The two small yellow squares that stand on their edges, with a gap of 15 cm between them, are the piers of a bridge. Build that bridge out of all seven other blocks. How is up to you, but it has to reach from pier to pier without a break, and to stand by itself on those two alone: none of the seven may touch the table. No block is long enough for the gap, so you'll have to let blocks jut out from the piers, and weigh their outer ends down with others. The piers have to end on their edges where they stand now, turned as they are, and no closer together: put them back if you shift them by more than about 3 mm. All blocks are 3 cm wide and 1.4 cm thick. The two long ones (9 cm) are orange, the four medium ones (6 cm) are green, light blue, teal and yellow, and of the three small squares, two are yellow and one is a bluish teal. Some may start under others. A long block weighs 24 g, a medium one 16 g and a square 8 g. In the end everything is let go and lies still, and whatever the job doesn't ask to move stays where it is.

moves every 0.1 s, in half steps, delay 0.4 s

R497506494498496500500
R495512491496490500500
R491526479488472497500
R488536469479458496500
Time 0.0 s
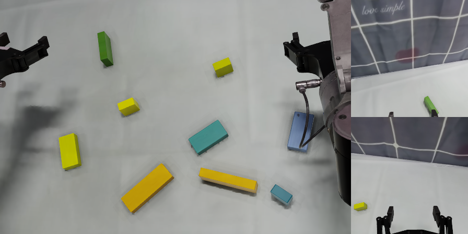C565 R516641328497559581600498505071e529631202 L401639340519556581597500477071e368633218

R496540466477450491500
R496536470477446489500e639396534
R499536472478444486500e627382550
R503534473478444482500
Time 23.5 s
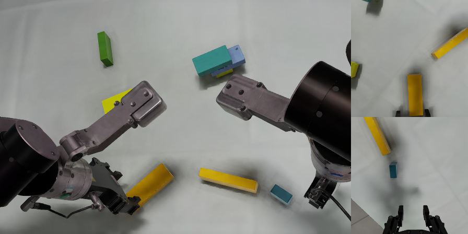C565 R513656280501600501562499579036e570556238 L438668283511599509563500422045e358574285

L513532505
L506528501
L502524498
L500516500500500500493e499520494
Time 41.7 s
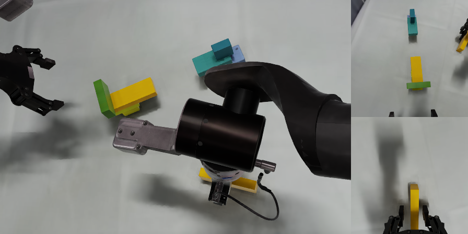C565 R476673286486599504529500596033e551569265 L409640321538592512530500405069e332556261

R502502498498500500481e491482509 L494496503
R502500498500500500489e491482509
R504500500500500498492
R500500498500500500492
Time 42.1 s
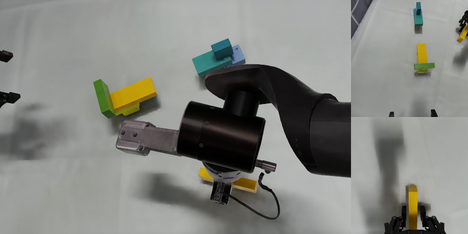C565 R476675287486599505529500596016e550568267 L400636322538591513531501405069e327556254

R500500500500500500492
hold
hold
hold
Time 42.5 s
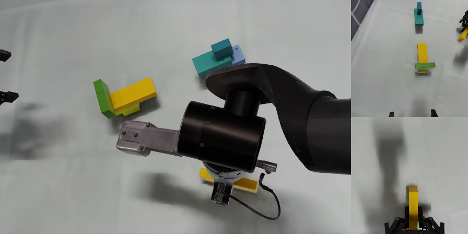C565 R476675287487599505529499596014e549566267 L399636322538591513531501405069e327556253

hold
hold
R500494500
R500488500
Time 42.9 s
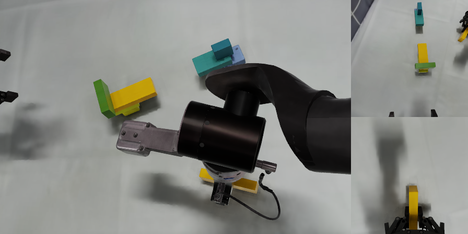C565 R476675287487599504529500596014e549566267 L399636322538591513531501405069e327556253

R490468521500498500490
R481450541500494500490
R464442575502478502490e453438530
R459444593504464502490e434430538
R460450603506456499490
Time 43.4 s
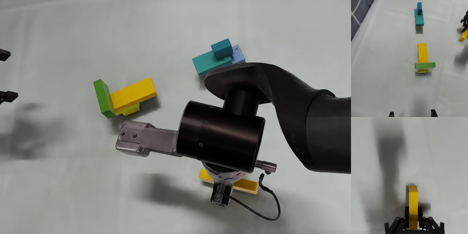C565 R476673287487599503529501596014e547563269 L399636323538591513531501405069e327556253

R459456599504454500490
R459460599502454498490
R460462601502456498490
R464468589504466500490e438508521
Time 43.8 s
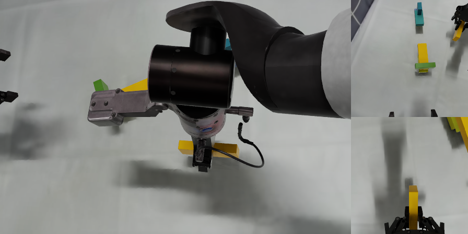C565 R467662304485599499502501600014e535552275 L399636323538591513531501405069e327556253

R469472576504474500490e453520516
R475484545500486502490
R483492524
R493498509
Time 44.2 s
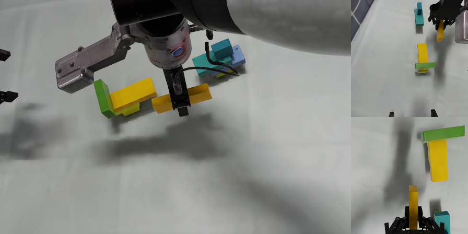C565 R461655320487599497475500597014e523548279 L399636323538591513531501405069e327556253

R496498502
hold
hold
hold
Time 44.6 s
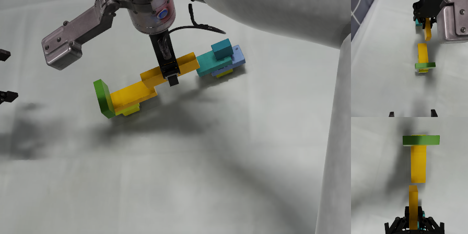C565 R458653327487599496470500595014e517550281 L399636323538591513531501405069e327556253

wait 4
R497506506
R495514513
R496522515
R497526510
R499526506
R500524504e498528504
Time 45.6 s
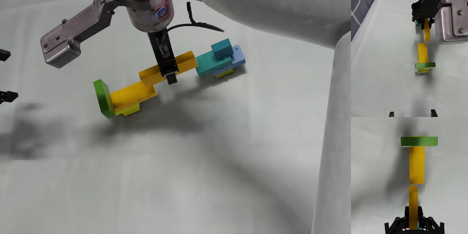C565 R457654328486599496469499595014e516552281 L399636323538591513531501405069e327556253

R500516504e504524502
R498510498
hold
hold
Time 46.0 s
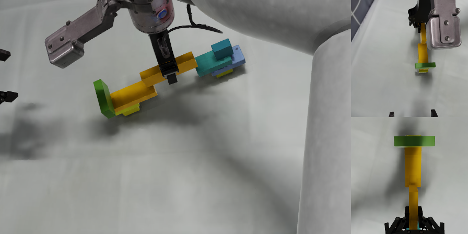C565 R456659329487599496469499595014e515556282 L399636323538591513531501405069e327556253

R502500504
R502500504
hold
hold
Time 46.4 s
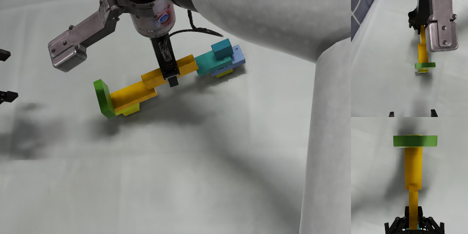C565 R456660329486599496469500595014e515558282 L399636323538591513531501405069e327556253

hold
R500500500500500500517
R500500500500500500517
R500494500500500500514
R500488500
R510464503
R521442506
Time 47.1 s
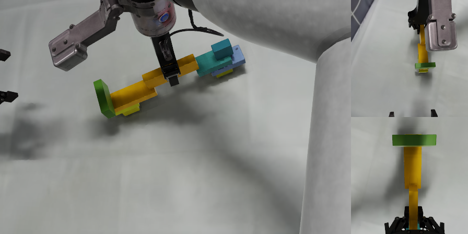C565 R456660329486599496469500595028e515557282 L399636323538591513531501405069e327556253

R544424517500500500540
R563420523500498500540e546462482
R565432525502500500529e544468483
R555446520500500502510
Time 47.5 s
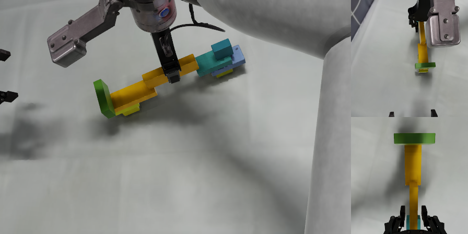C565 R460652330487599495469500595035e519553281 L399636323538591513531501405069e327556253

R535466510
R523482507
R508494501
R504498500
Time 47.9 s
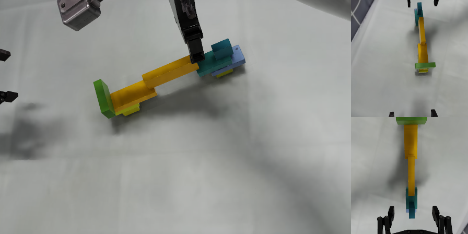C565 R470641334486599495468500595069e524548279 L399636323538591513531501405069e327556253

hold
hold
hold
hold
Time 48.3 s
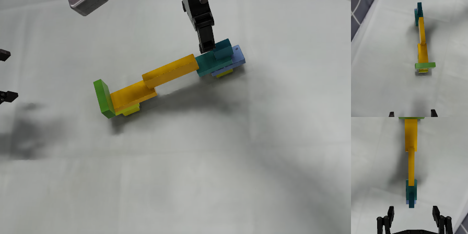C565 R472639335486599496469500595069e526547278 L399636323538591513531501405069e327556253

hold
hold
hold
hold
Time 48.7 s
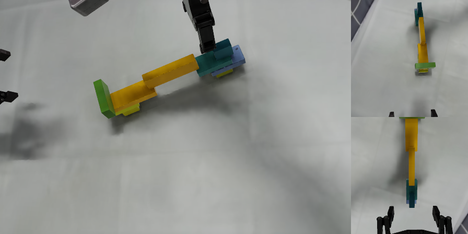C565 R473639335486599495469500595069e526546278 L399636323538591513531501405069e327556253

hold
hold
hold
hold
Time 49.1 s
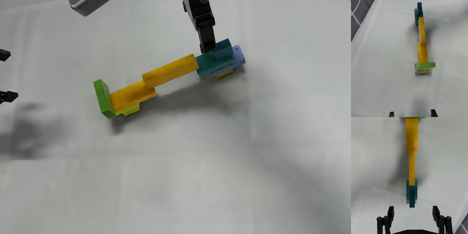C565 R473639335486599495469500595069e526546277 L399636322538591513531501405069e327556253

done
